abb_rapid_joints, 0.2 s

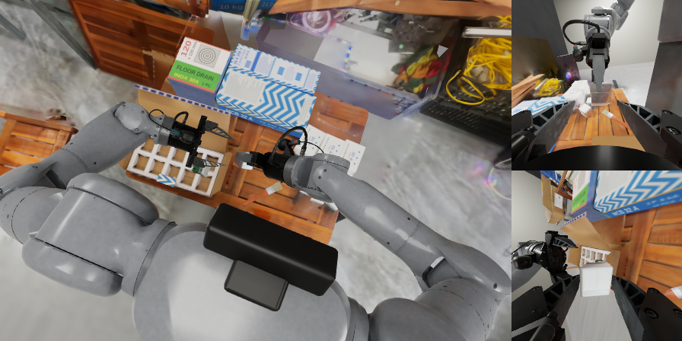R joints -55 -51 7 -104 116 22 -19, 252 110 193, 1 78 -63, 17 -62 -77, 44. L joints 104 -38 -70 -81 -30 -38 -64, 251 171 196, 14 -95 -27, -98 -11 -14, 70. Camera 71 18 1021, 19 7 -98, 38 -92 1
T_ROB_R: MoveAbsJ [-55.0,-51.3,7.4,-104.2,115.8,22.4,-18.8], vmax, fine, tool0;
T_ROB_R: g_MoveTo 43.8;
T_ROB_L: MoveAbsJ [104.4,-37.6,-70.1,-81.4,-30.2,-38.0,-64.5], vmax, fine, tool0;
T_ROB_L: g_MoveTo 69.8;

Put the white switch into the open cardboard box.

T_ROB_R: g_MoveTo 0.0;
T_ROB_L: MoveAbsJ [104.0,-39.0,-69.4,-82.3,-28.1,-36.9,-63.0], vmax, fine, tool0;
T_ROB_L: g_MoveTo 70.5;
